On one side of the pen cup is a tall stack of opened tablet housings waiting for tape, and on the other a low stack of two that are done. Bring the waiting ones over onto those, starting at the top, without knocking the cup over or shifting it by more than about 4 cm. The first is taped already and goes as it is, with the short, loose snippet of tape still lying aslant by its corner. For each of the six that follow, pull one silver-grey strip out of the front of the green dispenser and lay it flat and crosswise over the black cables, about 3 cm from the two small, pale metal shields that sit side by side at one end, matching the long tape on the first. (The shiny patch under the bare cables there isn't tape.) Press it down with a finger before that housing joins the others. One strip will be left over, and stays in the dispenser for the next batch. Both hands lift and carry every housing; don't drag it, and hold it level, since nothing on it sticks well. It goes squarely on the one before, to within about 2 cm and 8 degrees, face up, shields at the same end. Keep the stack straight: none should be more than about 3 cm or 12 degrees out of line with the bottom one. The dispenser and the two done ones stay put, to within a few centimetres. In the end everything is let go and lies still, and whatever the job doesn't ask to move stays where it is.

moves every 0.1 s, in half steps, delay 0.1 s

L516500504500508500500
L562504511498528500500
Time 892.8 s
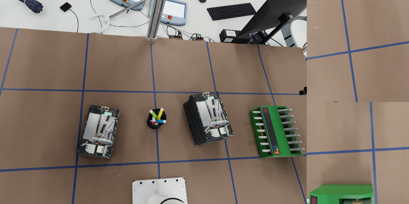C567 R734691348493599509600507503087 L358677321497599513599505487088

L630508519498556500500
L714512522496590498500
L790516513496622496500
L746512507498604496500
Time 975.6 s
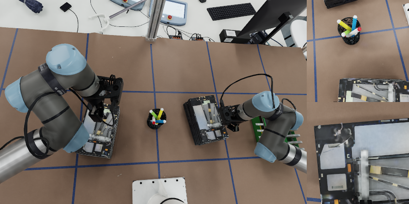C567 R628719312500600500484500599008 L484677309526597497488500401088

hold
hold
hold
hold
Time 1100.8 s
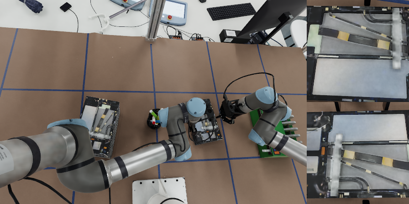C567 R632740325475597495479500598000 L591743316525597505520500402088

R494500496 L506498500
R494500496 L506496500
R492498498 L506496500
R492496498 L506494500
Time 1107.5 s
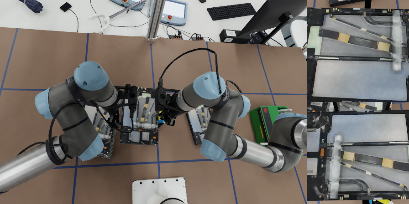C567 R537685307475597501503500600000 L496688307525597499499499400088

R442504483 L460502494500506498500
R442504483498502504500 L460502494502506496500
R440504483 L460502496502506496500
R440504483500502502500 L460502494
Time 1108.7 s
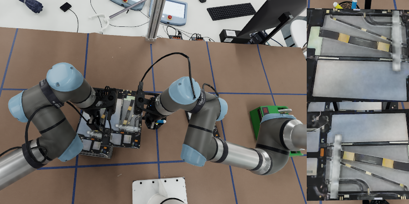C567 R521689303475597501506501600000 L479692305525597497495499400088

R442504483498502504500 L462504494498506498500
R442504483 L462504494
R442504483498502504500 L462506494
R440506483498502502500 L462506494
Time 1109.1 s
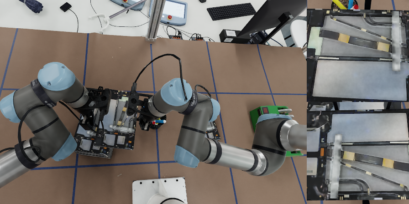C567 R515690302475597500508502600000 L473693305524597496493498400088

R440506483498502502500 L462508494498504496500
R440506483498502502500 L462508494498504496500
R440504483498502504500 L462508494498506496500
R440504483496502504500 L462506494498506496500
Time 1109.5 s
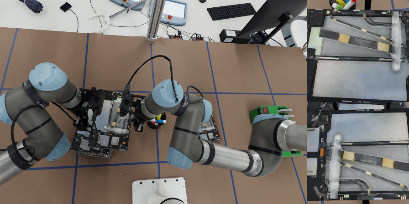C567 R509692301476597500509502600000 L468694304525597495492497400088

R440504483 L462506494
R442506483498502504500 L464508492
R442508483 L464510492
R442510485 L464512492498504498500
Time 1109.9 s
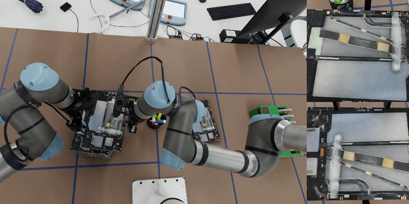C567 R503694300475597499511504599000 L462696303525597494490497401088

R442510485500502502500 L464514492
R442512485 L464514494
R442512485 L464516494
R442512485498502504500 L464516494500504498500
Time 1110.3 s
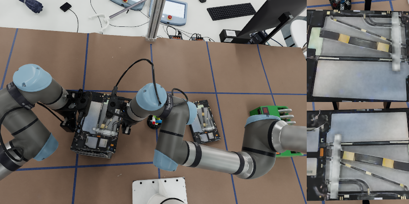C567 R498696299476597499512504599000 L457698303525597494490496401088

R446510485 L468514494
R458512488 L478516494
R468514488 L488518496
R478514490 L496518496
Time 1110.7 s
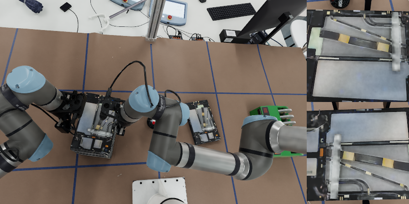C567 R494698298475597499513504599000 L452700302525597493489496401088

R486512492 L500516498
R490510492 L500514498
R494508492 L500512498
R502508492 L496510500
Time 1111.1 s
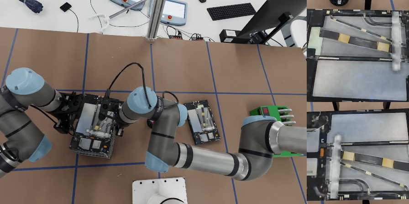C567 R493700298475597499513504599000 L451703302525597493489496401088

R506510490 L492508500
R512506490 L488506500
R516504492 L482504500
R518496494 L480494502
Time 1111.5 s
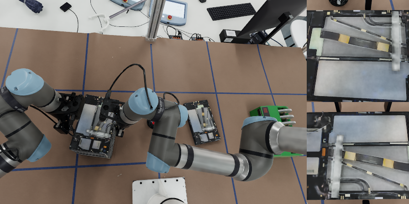C567 R493701297474596499512504599000 L451704302526596493488496401088

R518488494 L480484502
R518464494502500498500 L480458502
R516440496504500498500 L482434502504500500500
R534420500502516498524 L504410504506500500500
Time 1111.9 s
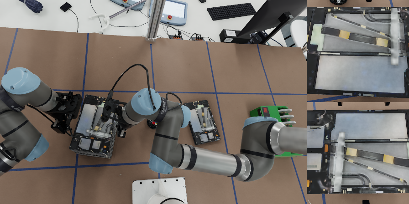C567 R495698296474596499512504599000 L449701302526596493488496401088

R548408505500532500524 L526396506508500500500
R572398509494546500524 L558386511506500500500
R596398513490554502524 L586380515
R616402517488560502510 L606378517
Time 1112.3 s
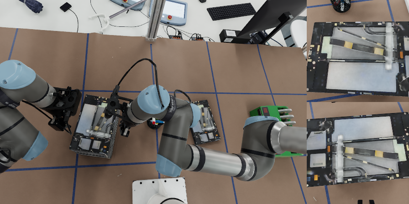C567 R500688297474596502523504597019 L452691303525597496488499401088

R626404517486562502500 L620378517
R600428513488548500500 L594408513
R570452509492534500500 L564436507
R542474504494520500500 L534464504
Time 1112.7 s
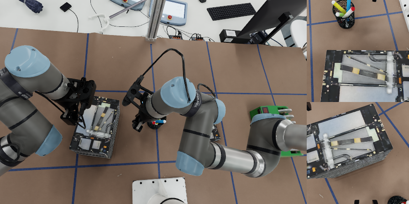C567 R514676299474596503547510588024 L466676306526597496487499401088

R522488502496510500500 L516480502
R512496500 L506490500
R506500500 L502494500
R504502500
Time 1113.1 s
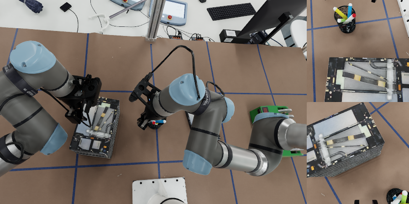C567 R517674299474596503550511586024 L468674306525597496488499401088

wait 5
R500502500
R508510502500504500500
R518524506498510498500
R534540510496518498500
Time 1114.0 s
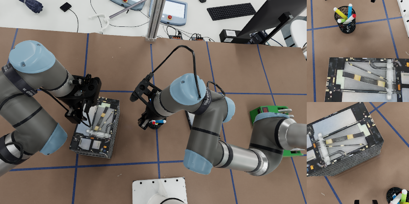C567 R517675299474596503551511585024 L468674306526597496488500401088

R550554515494528498500
R568568517490536498500
R584582521488544498500
R602592523486552496500
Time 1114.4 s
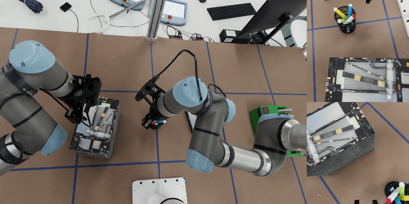C567 R523681301475597503559513580024 L468674306526597496488500401088

R618602525486560496500
R636610525484566494500
R652614524484572494500
R668616522484578494500
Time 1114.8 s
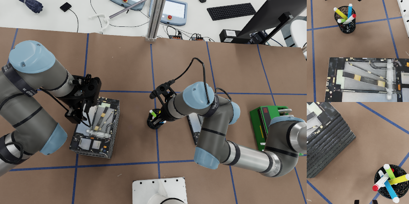C567 R539695304479598503579516559024 L468674306526597496488500401088

R682616520484582494500
R696614516484586494500
R708610510482590494500
R718602506482594494500
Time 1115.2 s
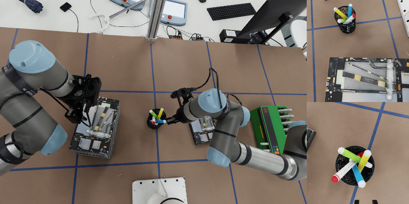C567 R558708307482598503593516532024 L468674306526597496488500401088

R726594500484596494500
R732582495484598494500
R736572489486600494500
R736560481486600494500
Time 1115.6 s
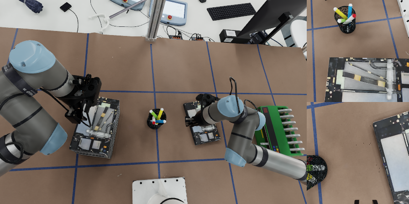C567 R585721307486599502599514492024 L468674306526597496488500401088

R736548475488600492500
R732536469488600492500
R728524465488598492500
R722514460490598492500
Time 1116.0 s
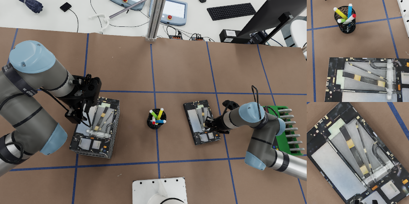C567 R614728304490599502587510452024 L468674306526597496488500401088

R714504456492594494500
R703494452492592494500
R691486450494588494500
R677480450494584494500
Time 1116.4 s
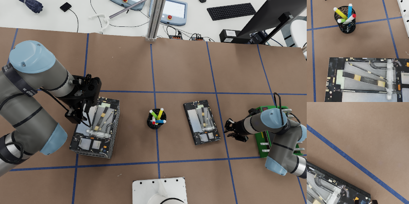C567 R640729299494600501562505422024 L468674306526597496488500401088

R663474450496578494500
R647470452496572494500
R631470453498566494500
R614470457498558494500
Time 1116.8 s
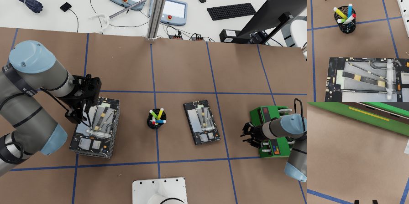C567 R663726293497600501529501404024 L468674306526597496488500401088

R596470461498552496500
R580474467498544496500
R560478473498534498500
R542482480500524498500
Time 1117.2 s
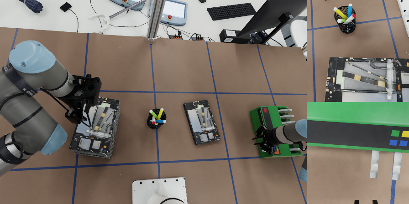C567 R673723289500600500511500401024 L468674306526597496488500401088

R526488488500516500500
R514492492500508500500
R506494496
R502496498
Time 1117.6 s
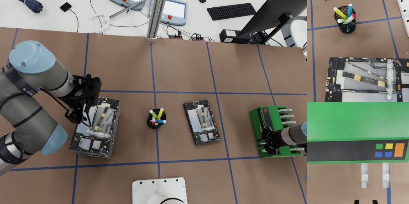C567 R677722287500600500503500400024 L468674306526597496488500401088

hold
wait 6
R510508500
R520514502
R522516502
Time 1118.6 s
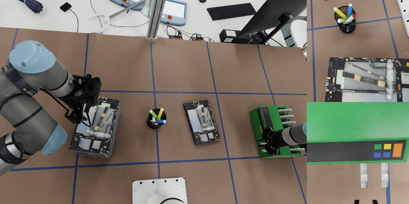C567 R678722287500600500503500400024 L468674306526597496488500401088

R530522502
R534524500
R530520500
R536520500
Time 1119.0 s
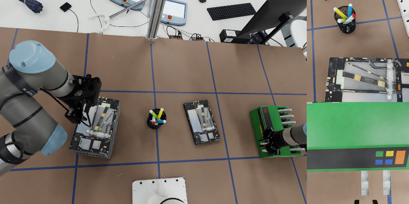C567 R680724287500600500503500400024 L468674306526597496488500401088

R538520500
R534516500
R530512500
R524510500
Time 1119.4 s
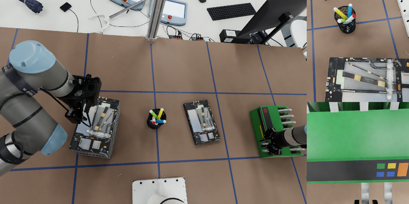C567 R684726287500600500503500400024 L468674306526597496488500401088

R518506500500500500475
R512504500500500500475
R508504500500500500475
R506504500
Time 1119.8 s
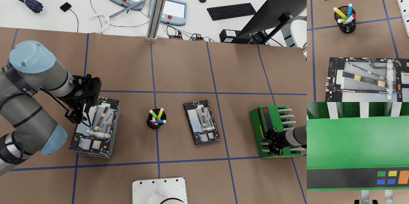C567 R686726287499600500502500400017 L468674306526597496488500401088

R492504500500500498490
R480502500500500498492
R468502498500500498491
R456500500500500500491
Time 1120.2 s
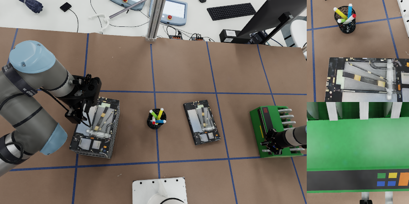C567 R686727287500600500502500400008 L468674306526597496488500401088

R450500499
R446500499
R446500499
R444498499
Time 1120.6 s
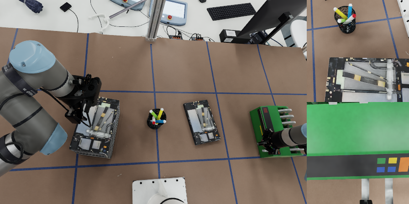C567 R681727287500600500502500400008 L468674306526597496488500401088

R444498499
R444498499
R448498497
R442484503
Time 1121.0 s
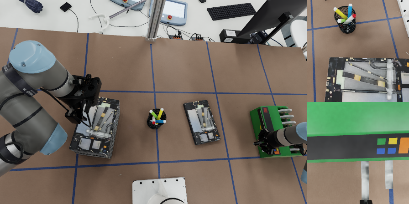C567 R675727287500600500502500400008 L468674306526597496488500401088

R434470507
R428458513500482500491
R424450515500466500491
R440458513500422500491
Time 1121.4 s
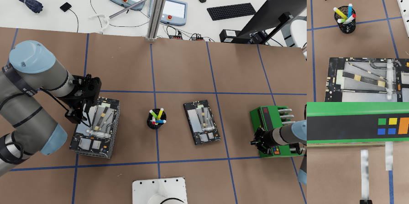C567 R668724288500600500504500400008 L468674306526597496488500401088

R458470510500382500491
R474482506500350500491
R484490504500330500491
R490494502500318502491
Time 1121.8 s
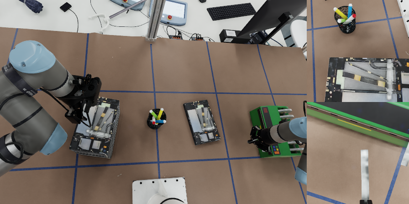C567 R663720289500600500545500411008 L468674306526597496488500401088

R492496502500312502491
R494496502500308502491
R494496502500302502491
R496498502500298500491
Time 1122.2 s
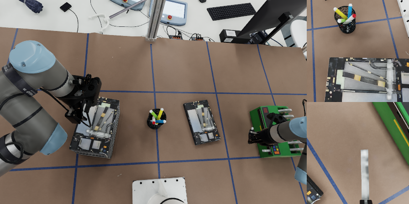C567 R662720289500600500593500462008 L468674306526597496488500401088

R496498500500294500491
R498500500500334500491
R498500500500376500491
R496500500500416500491
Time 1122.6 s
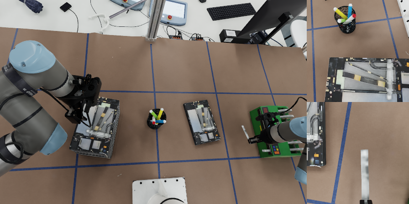C567 R662720289500600500595500531008 L468674306526597496488500401088

R496500500500452500491
R496500502500476500491
R496500502500488500491
hold
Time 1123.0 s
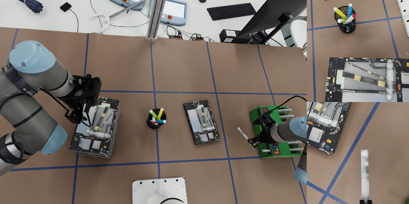C567 R662720289500600500583500556008 L468674306526597496488500401088

hold
hold
hold
hold
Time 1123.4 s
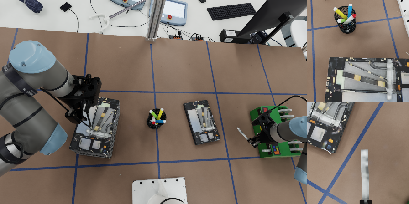C567 R662720289500600500582500558008 L468674306526597496488500401088

hold
R500502500
R494508506500494500491
R486516512500482500491
R474526522500468500491
R462534530500454500491
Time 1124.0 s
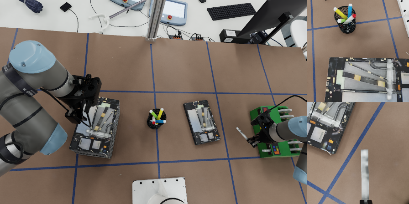C567 R661721290500600500580500559008 L468674306526597496488500401088

R450542539500442500491
R439548545500432500491
R427552553500424500491
R419554557500418500491
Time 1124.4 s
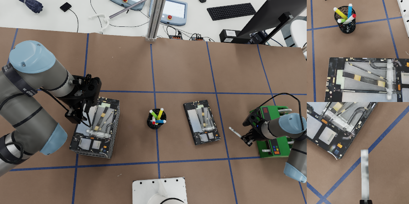C567 R655725294500600500565500576008 L468674306526597496488500401088

R411554561500414500491
R405552561500412500491
R403548561500414500491
R403542559500416500491
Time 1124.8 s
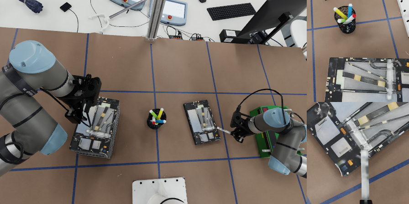C567 R645732301500600500535500594008 L468674306526597496488500401088

R405536557500420500491
R411530551500428500491
R422524545500436500491
R436518537500448500491
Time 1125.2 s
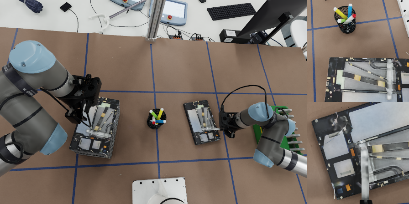C567 R634737308500600500503500600008 L468674306526597496488500401088

R452512527500462500491
R470508518500476500491
R482504510500486500491
R492502504500492500491
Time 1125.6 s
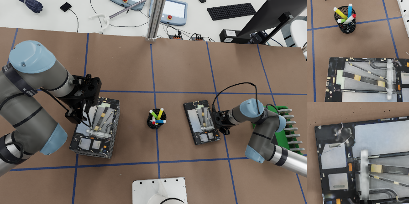C567 R627738312500600500485500599008 L468674306526597496488500401088

hold
hold
hold
hold
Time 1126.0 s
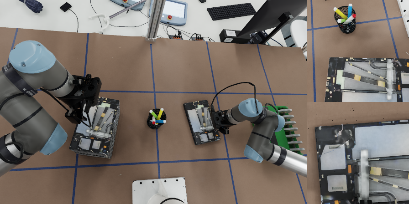C567 R627739312500600500483500599008 L468674306526597496488500401088

R500508500
R500514500
R500518500
R500518498
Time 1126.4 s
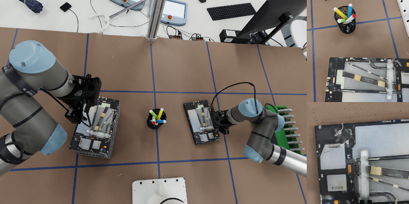C567 R627739312500600500483500598008 L468674306526597496488500401088

R498516498500500500516
R498512498500500500516
R498506498500500500516
R498504498500500500516
